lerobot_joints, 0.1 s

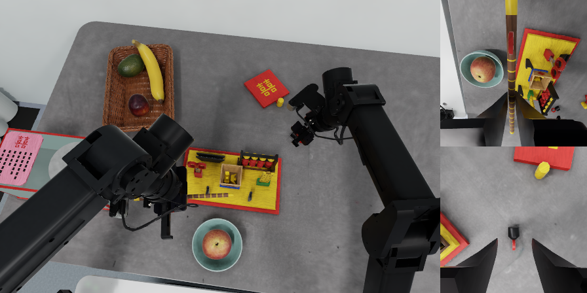R joints 10 136 122 -60 -10 -37, 510 -185 66, 21 22 -95, 75 -66 1, 43. L joints -35 94 94 -78 10 -134, 259 89 207, 4 -25 -97, 99 16 0, 7. Camera 144 5 765, 38 4 -92, 11 -99 0
{"right_j1.pos": 10.2, "right_j2.pos": 135.9, "right_j3.pos": 122.0, "right_j4.pos": -60.2, "right_j5.pos": -10.2, "right_j6.pos": -37.2, "right_grip.pos": 49, "left_j1.pos": -34.7, "left_j2.pos": 94.3, "left_j3.pos": 94.3, "left_j4.pos": -78.3, "left_j5.pos": 10.2, "left_j6.pos": -133.9, "left_grip.pos": 8}

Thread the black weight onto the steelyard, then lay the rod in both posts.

{"right_j1.pos": 10.3, "right_j2.pos": 136.5, "right_j3.pos": 121.4, "right_j4.pos": -58.9, "right_j5.pos": -10.4, "right_j6.pos": -37.1, "right_grip.pos": 50, "left_j1.pos": -34.7, "left_j2.pos": 94.3, "left_j3.pos": 94.3, "left_j4.pos": -78.3, "left_j5.pos": 10.2, "left_j6.pos": -133.9, "left_grip.pos": 0}
